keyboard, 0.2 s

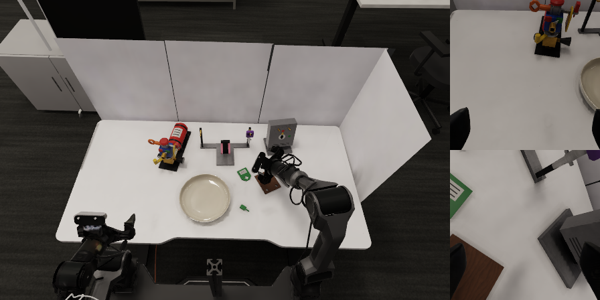R 178 934 565, -20 71 67, 42 -56 72, 94. L -325 790 276, 6 57 82, 100 -4 -5, 100. Camera 1028, 1 83 55, 100 -1 0

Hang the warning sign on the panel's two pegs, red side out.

R> d8 f9 s18 k8 e9 j3
